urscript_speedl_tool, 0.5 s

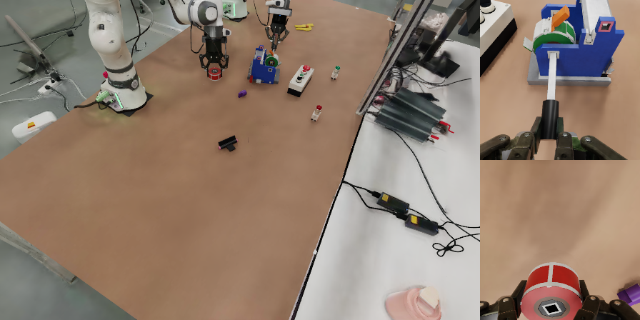R -73 801 1113, 5 94 -34, 100 -3 6, 63. L 239 774 1368, -11 80 -59, -99 -2 16, 20. Camera 863, 5 80 60, 100 -6 0

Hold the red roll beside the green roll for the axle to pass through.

speedl(in_tool([0.001, 0.000, 0.000, 0.02, 0.00, -0.01]), a=5) # right
rq_move(189) # right
speedl(in_tool([0.000, 0.000, 0.000, 0.00, 0.00, 0.00]), a=5) # left
rq_move(254) # left
